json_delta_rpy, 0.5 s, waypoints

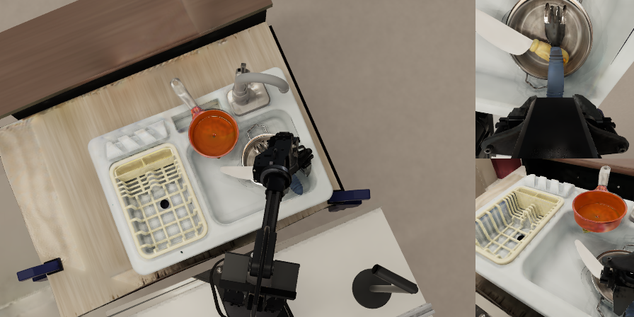R 166 -154 100, -25 -8 -97, 26 -96 1, 44. Camera 30 12 1444, 15 -7 -99, -41 -91 0

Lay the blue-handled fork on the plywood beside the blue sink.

{"arm": {"position": {"x": -4.3, "y": -0.4, "z": -29.4}, "rotation": {"roll": 0.5, "pitch": 0.5, "yaw": 0.7}, "grip": 0.00}}
